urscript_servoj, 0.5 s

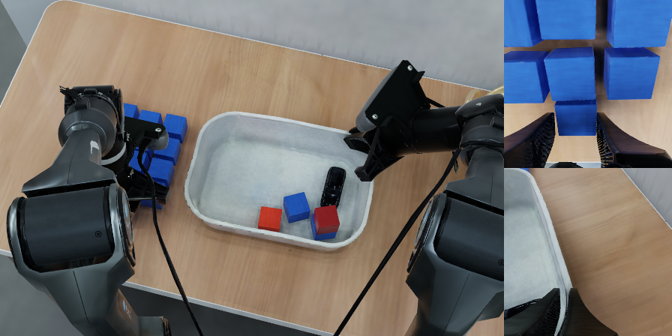R joints -10 111 -68 52 60 -105, 379 -51 68, 15 66 -73, 94 -33 -11, 10. L joints 22 93 -47 6 60 19, 193 258 32, -19 -1 -98, 2 -100 0, 38. Camera -115 -28 959, 41 11 -90, 26 -97 0
servoj([-0.1796, 1.9420, -1.1902, 0.9002, 1.0410, -1.8330]) # right
rq_move(230) # right
servoj([0.3788, 1.6229, -0.8220, 0.1057, 1.0403, 0.3303]) # left
rq_move(157) # left

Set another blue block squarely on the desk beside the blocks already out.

rq_move(242) # right
servoj([0.3258, 1.4819, -0.8608, 0.0844, 1.1636, 0.3546]) # left
rq_move(160) # left
